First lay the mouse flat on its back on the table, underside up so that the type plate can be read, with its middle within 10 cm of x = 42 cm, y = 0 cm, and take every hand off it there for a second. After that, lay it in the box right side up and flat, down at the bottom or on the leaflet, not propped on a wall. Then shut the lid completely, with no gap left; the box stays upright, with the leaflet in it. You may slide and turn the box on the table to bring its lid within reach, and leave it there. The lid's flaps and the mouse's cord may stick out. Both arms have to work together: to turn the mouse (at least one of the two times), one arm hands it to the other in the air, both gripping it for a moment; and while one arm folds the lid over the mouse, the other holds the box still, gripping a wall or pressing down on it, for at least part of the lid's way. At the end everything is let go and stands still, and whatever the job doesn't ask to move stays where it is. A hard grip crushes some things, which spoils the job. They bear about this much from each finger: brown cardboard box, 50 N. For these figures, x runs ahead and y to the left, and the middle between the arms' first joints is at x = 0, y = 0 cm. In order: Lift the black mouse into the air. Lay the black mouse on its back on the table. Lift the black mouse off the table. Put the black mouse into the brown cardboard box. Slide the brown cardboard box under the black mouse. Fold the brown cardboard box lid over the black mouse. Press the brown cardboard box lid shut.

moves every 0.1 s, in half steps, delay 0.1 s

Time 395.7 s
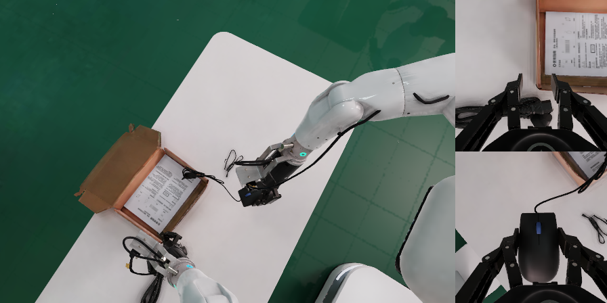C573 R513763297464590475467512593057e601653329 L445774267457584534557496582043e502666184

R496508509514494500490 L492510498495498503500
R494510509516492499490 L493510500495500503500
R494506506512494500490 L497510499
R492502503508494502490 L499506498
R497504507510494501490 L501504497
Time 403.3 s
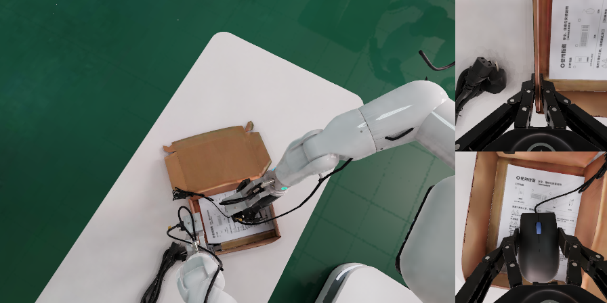C573 R505780288466593485459500591057e587661319 L478788264494597522597500525007e506667199

R497530492 L504498510
R499524491 L503498508
R497520492 L501498506
R497514495
R498512497
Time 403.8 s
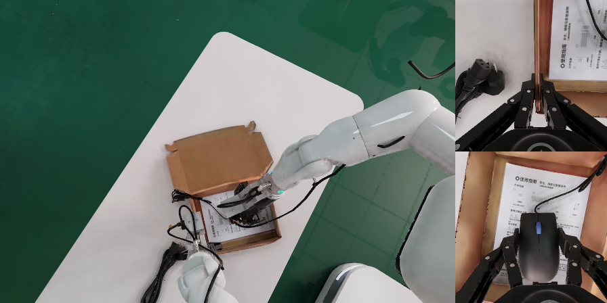C573 R504786287467593485459500591057e585665317 L479788265495597522597500525006e506667199

R498514497
R499514494
R499512494
R497506495
R498502497
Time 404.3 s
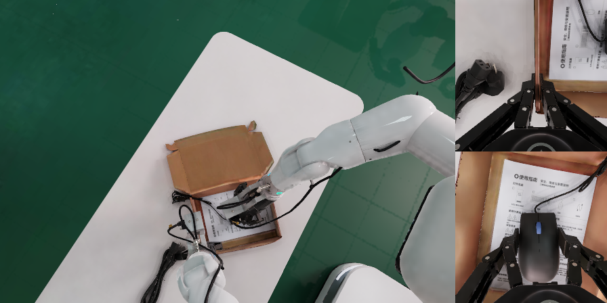C573 R504789287467593485459500591057e585667315 L479788265495597522597500524006e506667199

R498498497
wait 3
R499506498
R500512500
R501516497
R502516496
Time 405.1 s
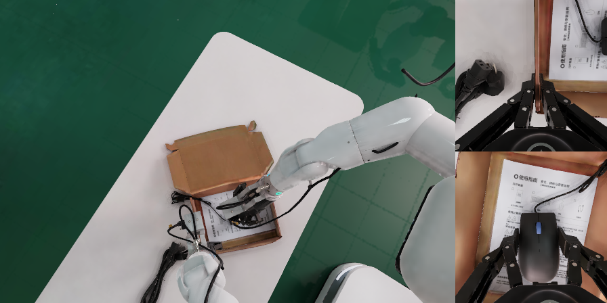C573 R503791287466593485459500591057e585668315 L479788266495597522597500525006e506667199

R500500500
R500500500
hold
hold
R500502500500500500520
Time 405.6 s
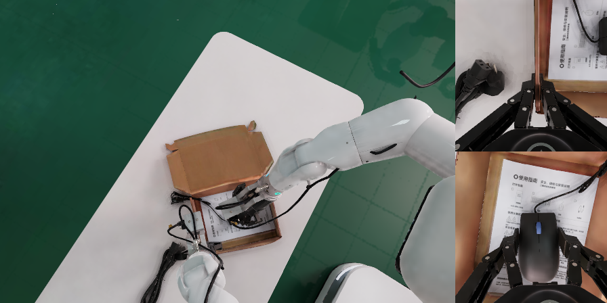C573 R503791287466593485459500591057e584668314 L479788265495597522597500525006e506667199

R501502502500500500520
R503502501500500500517
R500500500500500500505
hold
hold
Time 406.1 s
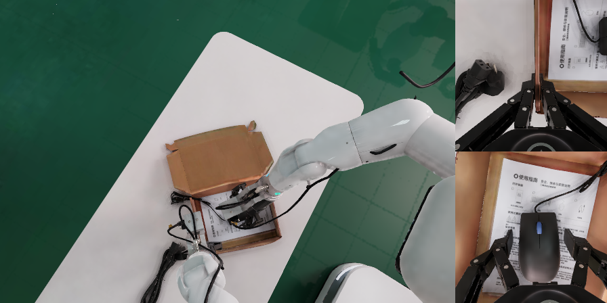C573 R503791287466593485459500591075e585666315 L479788265495597522597500525006e506667199

hold
R500466500
R500432500
R505404511
R514394519
R510432520
R497474518
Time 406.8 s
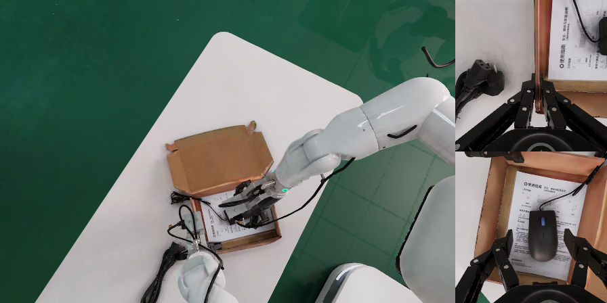C573 R505772287466593484459500591075e587658321 L479788265495597522597500525006e506667199

R500498507
hold
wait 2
R508504516499502503493
R515506531497506507493
R527510554496510509478
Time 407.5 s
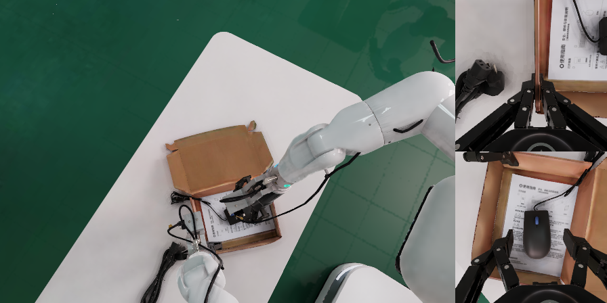C573 R506772290464592484460500592070e592657324 L479788266495597522597500525006e506667199

R535514568495512510481
R539516570495512510488
R546514566492514510478
R552512562492514510480
R556514567492514510487
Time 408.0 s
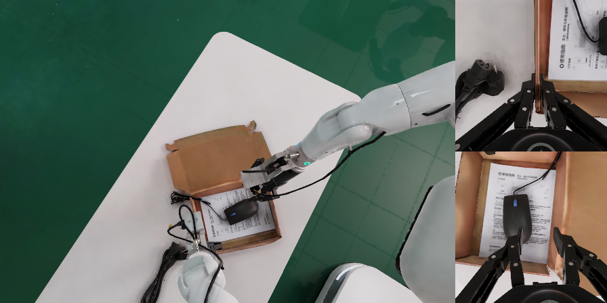C573 R513774304453587483468501595036e610660330 L479788266495597522597500525006e506667199

R542512545494510506500
R545510543494512506481
R550502542495510510481
R567506555495514510487
R555510539496512505500
